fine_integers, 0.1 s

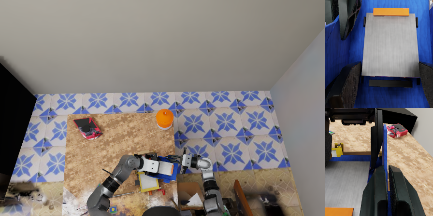R 317 -36 126, 24 96 -12, 96 -21 21, 3. L 282 6 105, 1 -72 -69, -96 19 -22, 56. Camera 73 13 1146, 44 -3 -90, -3 -100 2
31721,-3559,12562,-13881,-13483,-14546,267,28218,595,10488,15145,-20312,8767,5557

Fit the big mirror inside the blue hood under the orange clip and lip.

31703,-3363,12752,-13719,-13502,-14577,0,28295,384,9886,14371,-19461,9411,1524
